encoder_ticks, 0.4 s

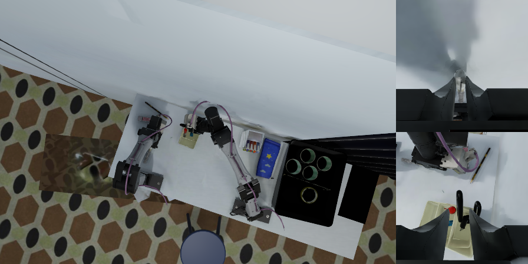R joints 42 128 119 -35 -48 -34, 342 147 193, -14 87 -47, 99 14 -2, 31. L joints 0 91 46 -48 -2 6, 194 320 20, -6 4 -100, -12 -99 -4, 14. Camera 251 63 1471, 6 2 -100, 28 -96 -1
2524,3507,3402,1648,1506,1656,31,2045,3088,2577,1497,2022,2119,14

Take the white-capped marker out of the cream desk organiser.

2525,3507,3403,1648,1506,1656,30,2048,3103,2560,1493,2036,2117,28
